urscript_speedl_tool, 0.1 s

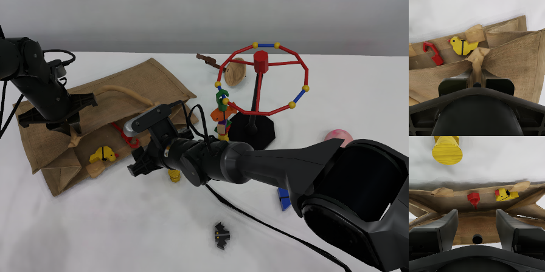R -135 612 366, -56 66 50, -74 -13 -66, 50. L -289 581 398, 3 100 7, -95 6 -32, 12. Camera 698, -2 84 54, 100 2 0

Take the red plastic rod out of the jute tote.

speedl(in_tool([-0.053, 0.030, 0.072, 0.19, 0.34, -0.29]), a=5) # right
rq_move(128) # right
speedl(in_tool([0.000, 0.000, 0.000, 0.00, 0.00, 0.00]), a=5) # left
rq_move(255) # left
